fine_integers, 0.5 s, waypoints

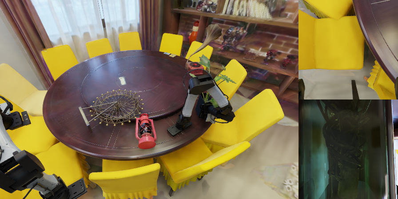R -10 -641 112, 78 -42 -46, 48 88 1, 72. L 270 449 330, 50 3 -86, 3 -100 -2, 98. Camera -424 159 861, 63 -42 -65, -56 -83 0
-994,-64060,11230,5125,19955,-2993,7198,27049,44926,33018,-30105,-383,-8101,9820

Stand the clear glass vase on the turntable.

-613,-64047,18452,5072,20051,-2832,3087,27052,44923,33025,-30105,-380,-8108,9820
